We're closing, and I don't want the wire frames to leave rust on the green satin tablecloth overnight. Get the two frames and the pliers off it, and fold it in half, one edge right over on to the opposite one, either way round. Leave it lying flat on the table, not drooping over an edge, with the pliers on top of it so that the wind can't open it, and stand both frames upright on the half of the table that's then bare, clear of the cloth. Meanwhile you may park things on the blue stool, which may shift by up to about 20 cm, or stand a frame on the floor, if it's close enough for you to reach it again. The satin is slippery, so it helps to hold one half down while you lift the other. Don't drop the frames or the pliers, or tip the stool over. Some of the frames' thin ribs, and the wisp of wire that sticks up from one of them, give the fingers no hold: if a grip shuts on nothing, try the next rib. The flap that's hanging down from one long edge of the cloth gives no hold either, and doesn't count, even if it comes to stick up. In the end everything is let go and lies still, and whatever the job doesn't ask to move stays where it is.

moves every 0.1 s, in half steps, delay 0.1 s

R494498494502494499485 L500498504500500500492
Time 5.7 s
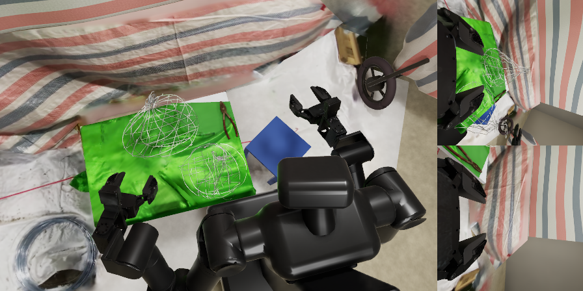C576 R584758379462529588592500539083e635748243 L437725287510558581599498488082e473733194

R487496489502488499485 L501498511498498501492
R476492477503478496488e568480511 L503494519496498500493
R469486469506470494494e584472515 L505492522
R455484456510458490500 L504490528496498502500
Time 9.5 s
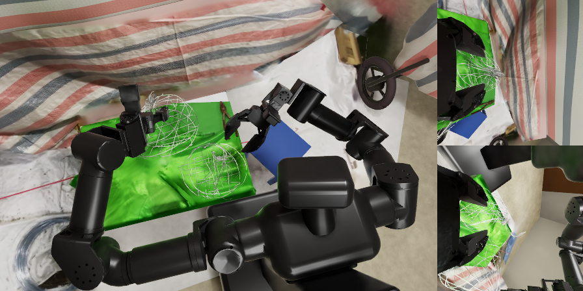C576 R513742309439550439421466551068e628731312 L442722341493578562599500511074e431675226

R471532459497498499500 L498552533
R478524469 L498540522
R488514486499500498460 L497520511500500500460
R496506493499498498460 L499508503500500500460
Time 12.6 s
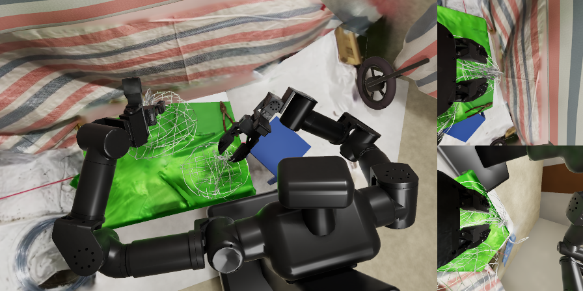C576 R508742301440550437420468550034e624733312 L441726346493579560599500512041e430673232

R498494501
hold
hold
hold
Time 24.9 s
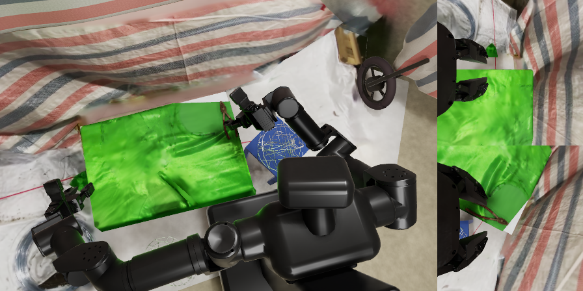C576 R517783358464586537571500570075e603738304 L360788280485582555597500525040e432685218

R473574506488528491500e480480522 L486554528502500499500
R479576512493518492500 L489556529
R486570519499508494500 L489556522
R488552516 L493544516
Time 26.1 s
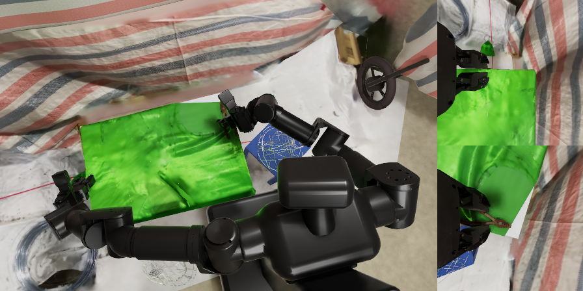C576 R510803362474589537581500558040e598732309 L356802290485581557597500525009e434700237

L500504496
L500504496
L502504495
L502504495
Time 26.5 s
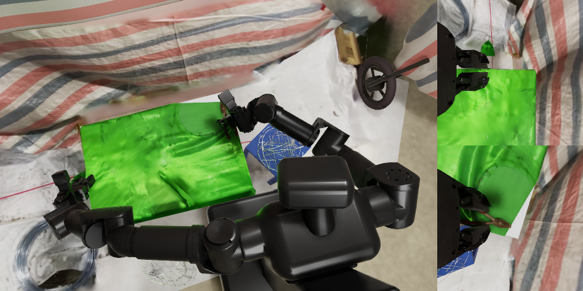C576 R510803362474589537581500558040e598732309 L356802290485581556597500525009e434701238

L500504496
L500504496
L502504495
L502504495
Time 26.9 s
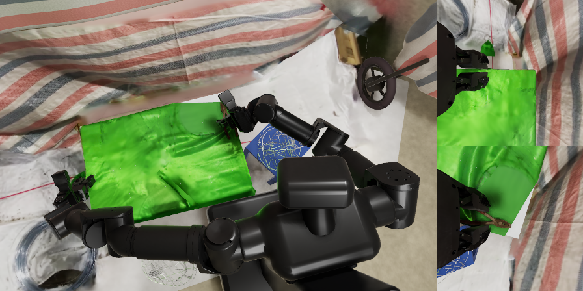C576 R510803362474589537581500558040e598733309 L356802290485581556597500525009e434701238

L500504496
L500504496
L502504495
L502504495
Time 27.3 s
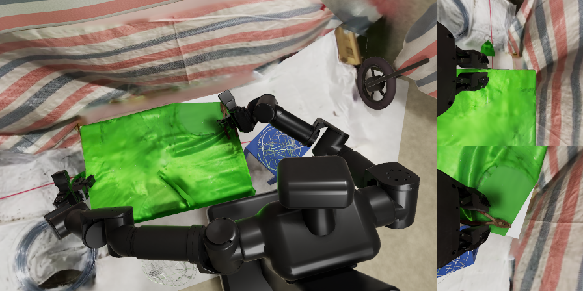C576 R510803362474589537581500558040e598733309 L356802290485581556597500525009e434701238

L500504496
L500504496
L502504495
L502504495
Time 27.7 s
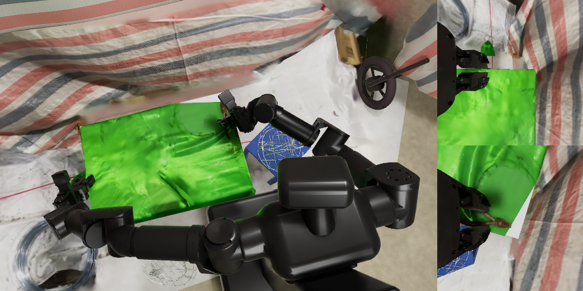C576 R510803362474589537581500558040e598733309 L356802290485581556597500525009e434701238

L500504496
L500504496
L502504495
L502504495
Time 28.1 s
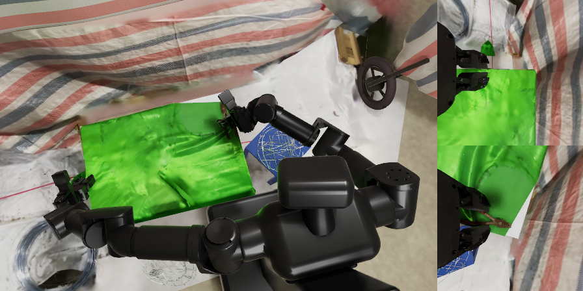C576 R510803362474589537581500558040e598733309 L356802290485581556597500525009e434701238

L500504496
L500504496
L502504495
L502504495
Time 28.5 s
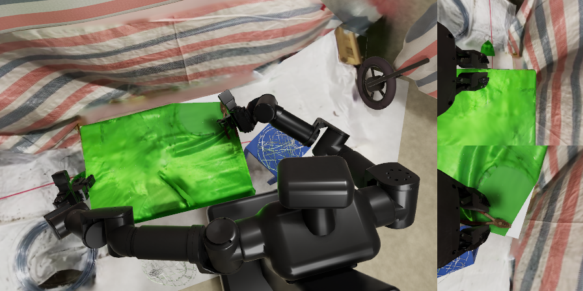C576 R510803362474589537581500558040e598733309 L356802290485581556597500525009e434701238

L500504496
L500504496
L502504495
L502504495
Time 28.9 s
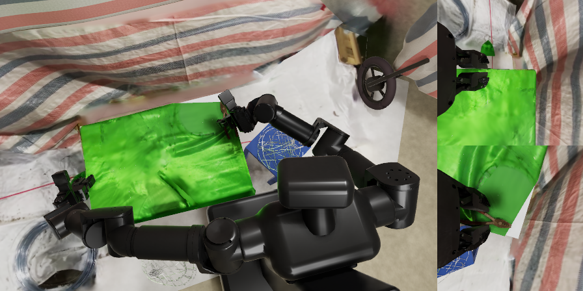C576 R510803362474589537581500558040e598733309 L356802290485581556597500525009e434701238

L500504496
L500504496
L502504495
L502504495
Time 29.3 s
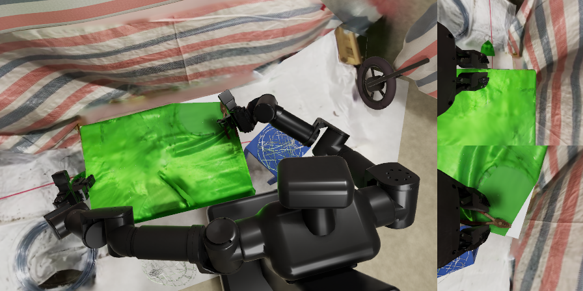C576 R510803362474589537581500558040e598733309 L356802290485581556597500525009e434701238

L502504495
L502504495
L500504496
R500504500 L503482496
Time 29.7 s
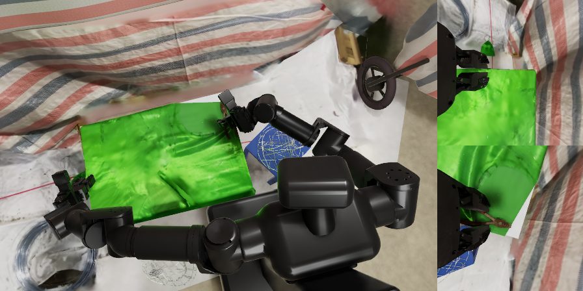C576 R510803362474589537581500558040e598733309 L356802290485581556597500525009e434699237

R500508500 L505460497
R500508500 L508418502
R502508499e507488517 L510390510
R503508496e509484520 L522362522507500501492
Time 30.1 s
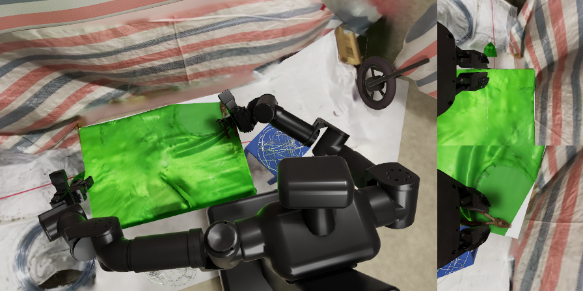C576 R509803362473589537582501558039e598732310 L358793287486584553597501525009e432689228

R506508499 L531348531507500501492
R504508498 L543342536510500501492
R504508498 L551346534508500502492
R505508497 L563356531507500501492
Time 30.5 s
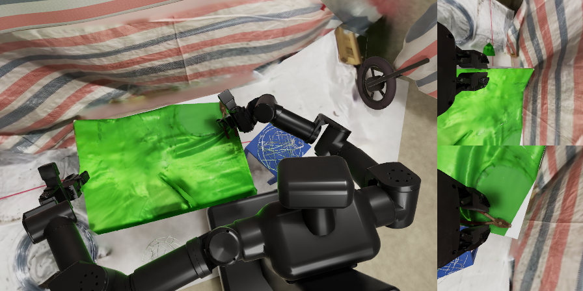C576 R509803362473589537581501558039e599730312 L366767289486583553597500525009e435681208

R505508497e509486516 L574362535505502502492
R505508497e508484518 L587374534505502502492
R506508499 L595382535505502502492
R505508497 L603394534e508516489
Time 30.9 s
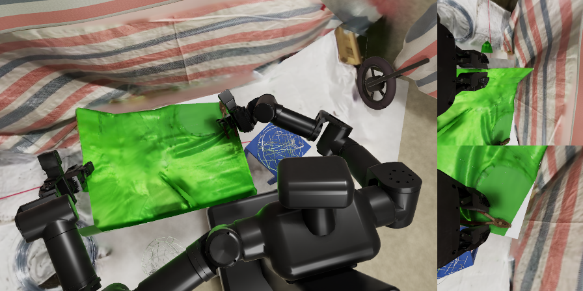C576 R509803362473589537581501558039e600729314 L383742295486583554597500526009e439679199

R505508497 L611400535e499518503
R505508497 L622412538505504502492
R505508497e505488513 L625422541505504502492
R505508497e506486515 L632438541
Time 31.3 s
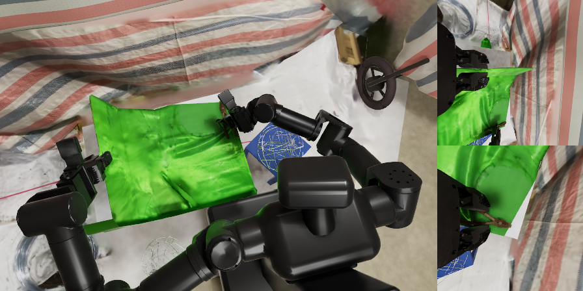C576 R509803362473589537582501558039e601728315 L406725300485582554597501526009e439680199

R506508499 L636448539
R506508499 L641468536
R505508497 L643480535
R517496502 L645498534
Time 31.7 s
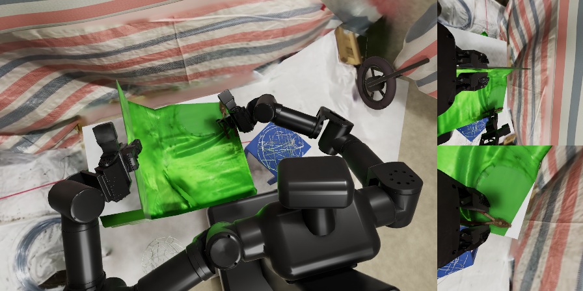C576 R509803362473589537581501558039e602727316 L433716308484581556597501526009e437677202

R529484507 L645508534499506498492
R543462515e545482523 L644522533
R544440521e554476527 L644530533
R555426542 L642548529
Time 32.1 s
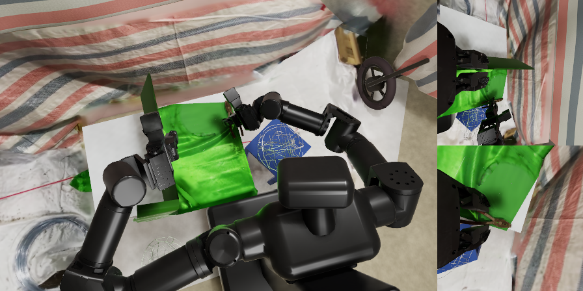C576 R517800363475590535582500558039e608725319 L461718316485581556597500525009e434675211

R564422549 L639558528
R574422564 L631570526
R575426570 L627580523
R575430570 L621594520496504497492
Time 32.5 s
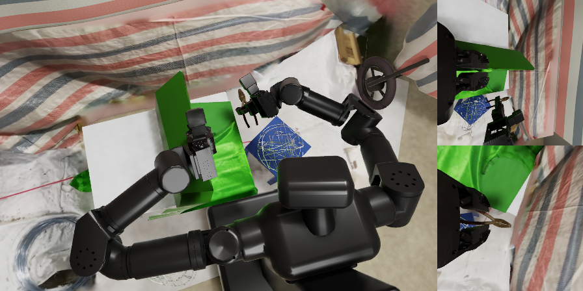C576 R533788373475590535581500558039e621719324 L487729323485581557597500525009e431679233

R577430569 L617602518496504497492
R583434564 L604614514496504497492
R587436559 L594622512
R594444551502492504490e559466499 L578632509
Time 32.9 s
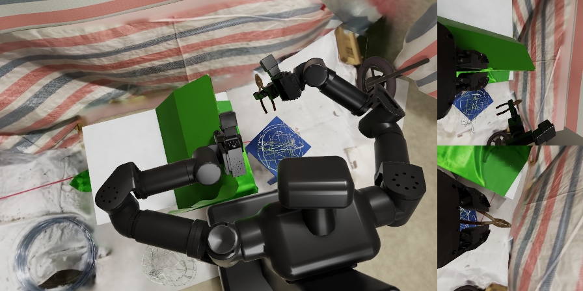C576 R551777385475590536581500558039e634710326 L509749328487581558597499523009e437693260

R598448544502486504490e563462495 L570636507e559566570
R605454533503484501490 L552632503e551552552
R608458525503482501490 L539624504
R599462518504484503490 L524604503496502502492
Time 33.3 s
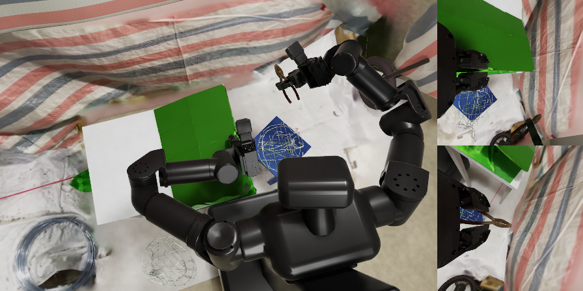C576 R574770393471590533575500566039e647702325 L522775331487581557597499523009e448706272

R593468515503486501490 L518588499
R572476510501486502490 L507580501
R556478510501488502490 L506580499
R533484507503492501490 L504566498
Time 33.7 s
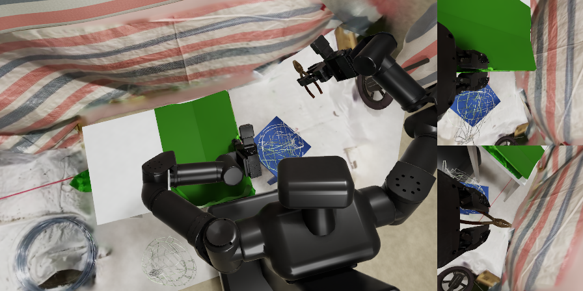C576 R591765395468590530569501573039e659695320 L525791332488582556598500522009e453714274

R519488505 L504550498
R504490503 L500524500
R497490504 L500508500
R493490504
